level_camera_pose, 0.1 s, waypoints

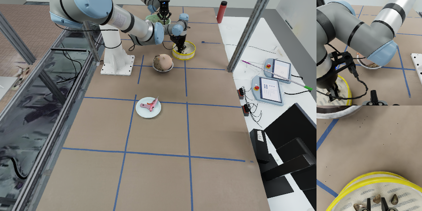R 202 946 1297, 0 100 0, -53 0 85, 23. L 52 726 1384, 1 71 -71, -100 0 -2, 0. Camera 995, 0 82 58, 100 0 0
R550737574500600500447500585023 L513682596501571429400500498000

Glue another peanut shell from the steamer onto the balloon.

R550738574500600500446500584024 L513682596501571430400500499000
